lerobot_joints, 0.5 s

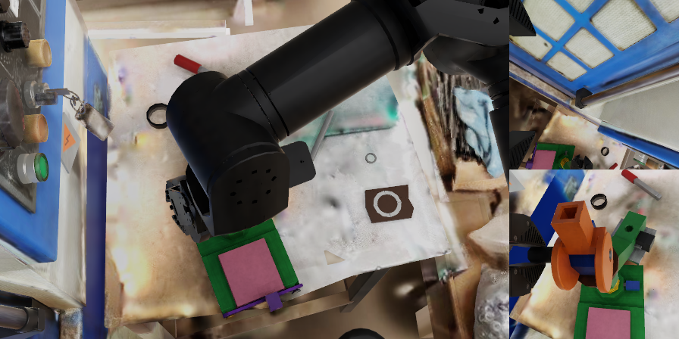R joints -114 -32 106 -110 56 -70 44, 440 -88 196, 43 4 -90, -84 37 -39, 20. L joints 136 39 -172 -118 -164 69 48, 265 234 528, 54 -9 -84, -16 -99 0, 108. Camera 169 35 1039, 26 -26 -93, -71 -71 0
{"right_j1.pos": -113.5, "right_j2.pos": -32.3, "right_j3.pos": 105.8, "right_j4.pos": -109.8, "right_j5.pos": 56.4, "right_j6.pos": -70.4, "right_j7.pos": 44.4, "right_grip.pos": 19, "left_j1.pos": 136.2, "left_j2.pos": 38.7, "left_j3.pos": -171.7, "left_j4.pos": -118.4, "left_j5.pos": -163.9, "left_j6.pos": 69.0, "left_j7.pos": 48.0, "left_grip.pos": 100}

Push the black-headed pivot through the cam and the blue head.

{"right_j1.pos": -113.8, "right_j2.pos": -35.3, "right_j3.pos": 105.9, "right_j4.pos": -112.6, "right_j5.pos": 56.9, "right_j6.pos": -70.8, "right_j7.pos": 44.4, "right_grip.pos": 0, "left_j1.pos": 136.2, "left_j2.pos": 38.7, "left_j3.pos": -171.7, "left_j4.pos": -118.4, "left_j5.pos": -163.9, "left_j6.pos": 69.0, "left_j7.pos": 48.0, "left_grip.pos": 100}
